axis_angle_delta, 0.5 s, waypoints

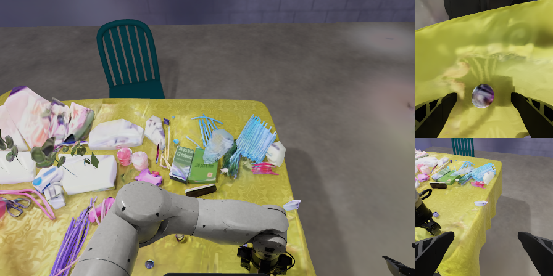R 248 -403 266, 74 33 -59, 38 -92 -4, 82. L 312 -132 13, 0 0 -100, 17 98 0, 69. Camera -37 -5 918, 70 4 -71, 3 -100 -3

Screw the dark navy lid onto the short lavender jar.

left position: 0.0 0.0 0.0; gripper: 0.0
